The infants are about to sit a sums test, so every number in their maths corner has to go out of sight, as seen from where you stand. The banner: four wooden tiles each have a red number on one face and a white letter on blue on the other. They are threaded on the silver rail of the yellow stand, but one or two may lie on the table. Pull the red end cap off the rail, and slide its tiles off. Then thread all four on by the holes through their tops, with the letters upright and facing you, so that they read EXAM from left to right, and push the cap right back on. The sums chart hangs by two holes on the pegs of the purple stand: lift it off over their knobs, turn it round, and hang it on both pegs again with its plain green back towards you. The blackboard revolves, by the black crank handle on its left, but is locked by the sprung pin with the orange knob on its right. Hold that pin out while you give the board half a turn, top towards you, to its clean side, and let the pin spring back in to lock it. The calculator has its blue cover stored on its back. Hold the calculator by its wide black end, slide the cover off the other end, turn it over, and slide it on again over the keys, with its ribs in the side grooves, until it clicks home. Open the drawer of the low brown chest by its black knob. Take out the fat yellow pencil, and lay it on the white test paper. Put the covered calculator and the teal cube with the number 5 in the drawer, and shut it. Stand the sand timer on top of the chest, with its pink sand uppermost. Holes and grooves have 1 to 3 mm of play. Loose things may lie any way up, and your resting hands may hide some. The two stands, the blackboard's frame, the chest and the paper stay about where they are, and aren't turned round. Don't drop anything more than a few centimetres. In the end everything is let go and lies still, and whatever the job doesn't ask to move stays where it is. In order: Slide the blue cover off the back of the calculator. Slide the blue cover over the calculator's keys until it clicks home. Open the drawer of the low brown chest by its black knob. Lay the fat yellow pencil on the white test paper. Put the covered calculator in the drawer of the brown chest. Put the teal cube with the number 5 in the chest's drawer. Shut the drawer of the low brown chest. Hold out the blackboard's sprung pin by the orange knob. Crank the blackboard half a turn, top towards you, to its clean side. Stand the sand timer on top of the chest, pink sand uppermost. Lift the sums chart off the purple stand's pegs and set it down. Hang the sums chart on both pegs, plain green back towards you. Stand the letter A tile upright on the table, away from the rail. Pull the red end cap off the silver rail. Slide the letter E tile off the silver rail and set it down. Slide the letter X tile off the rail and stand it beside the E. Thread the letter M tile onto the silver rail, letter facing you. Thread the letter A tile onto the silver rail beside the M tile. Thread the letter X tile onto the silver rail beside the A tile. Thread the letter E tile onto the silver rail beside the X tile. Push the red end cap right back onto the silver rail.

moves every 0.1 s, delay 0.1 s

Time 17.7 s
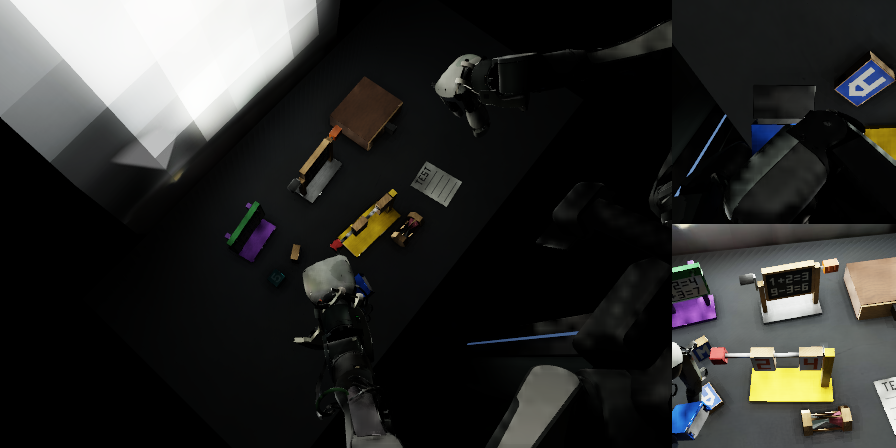C574 R570716369488588454463539584058 L508730281549587505453522586046

R498500482486509507500 L516487507499491485490
R498500482485510507500 L517486509499490484490
R498499483486510507500 L517487509499491484490
R498499483486509506500 L516488510499490484490
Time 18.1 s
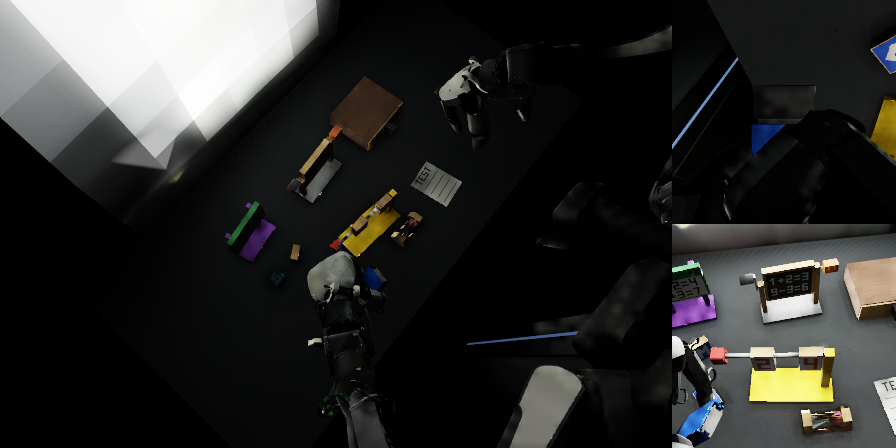C574 R569716361473575439470553579058 L515724284567573512448535578046

R498499484487509506500 L514490509498491486490
R499499486489507505500 L512491509499492488490
R500499490492505504500 L510493509499494490490
R500499490492505503500 L509494508499494490490
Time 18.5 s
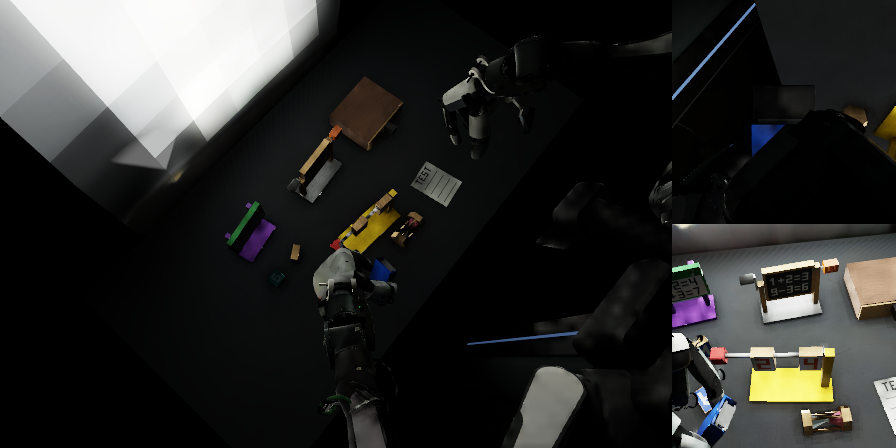C574 R568715355460561431473564572058 L520721287577560519446547570045

R499499490492505503500 L508494509499494490490
R499500490493505503500 L508494508498495491490
R500500491493505502500 L508494509498495491490
R500498487490506503500 L509493512498493488490
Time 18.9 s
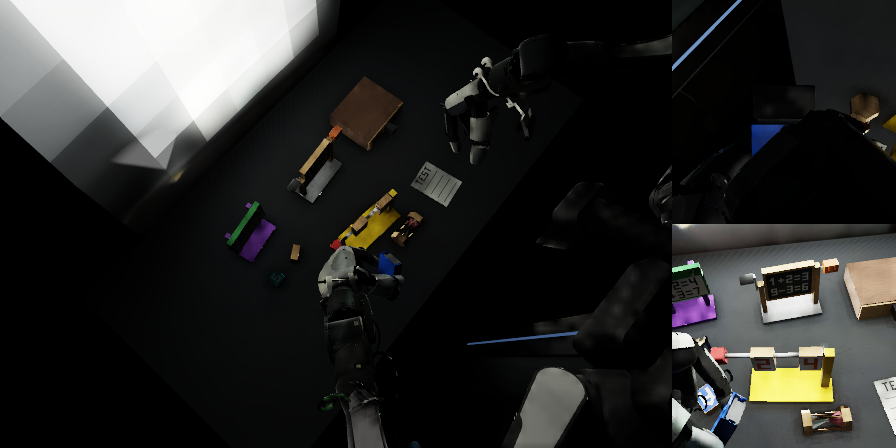C574 R567715351453552429476570567058 L523718289583551524447556564045

R498498484488508504500 L511492513497492486490
R498498482488509504500 L513491515496490484490
R499497482487509504500 L514491517496490484490
R499496481486509504500 L514492518495490485490
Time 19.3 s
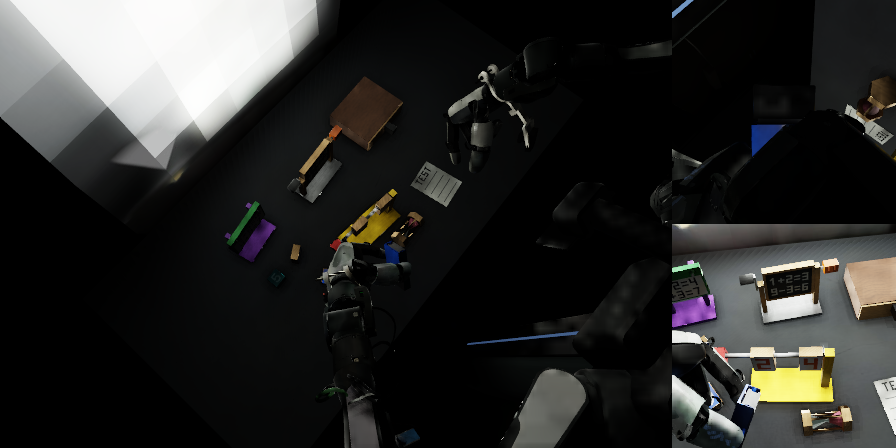C574 R566714344443537427479579557058 L527715294587535534452569553045

R498496482487509504500 L514492518495490486490
R498496481487509504500 L515492518495490487490
R498496480486509504500 L516491519495489486490
R499495480486509503500 L517491519494489487490
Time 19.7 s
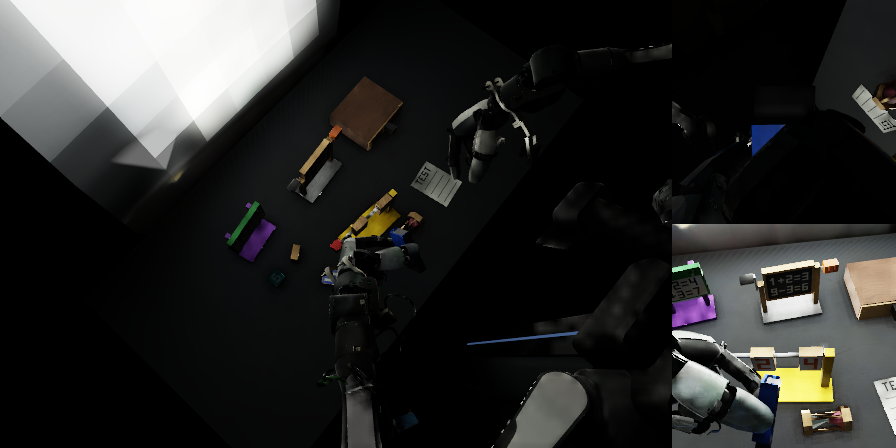C574 R565712336432520430481588543058 L531712301585521548458582539045

R498495481487510503500 L518491519494490487490
R498494481487510503500 L519491519494490487490
R498494480487509502500 L519491520494489487490
R498494479487509502500 L520491519494489488490
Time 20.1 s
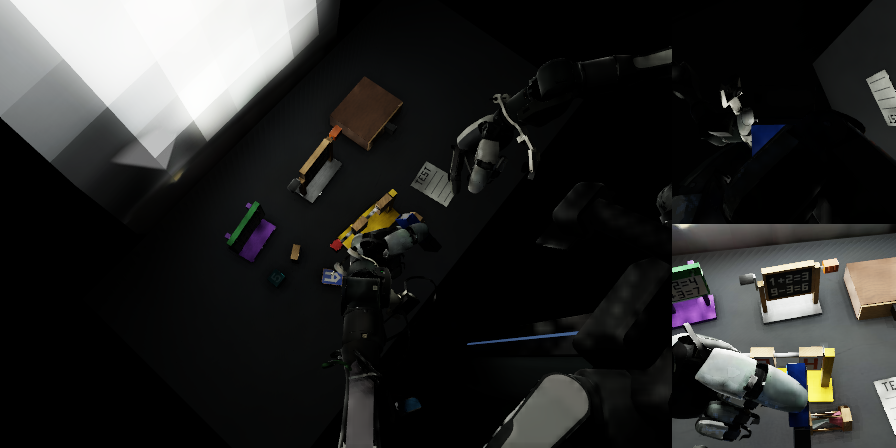C574 R564710327421502439484595526058 L536709309576510564470593521045

R498494479487509502500 L520491519494489488490
R496494480489508502500 L519492517495491490490
R494494481490507502500 L517492515496492491490
R489495484494503501500 L512495508498496495490
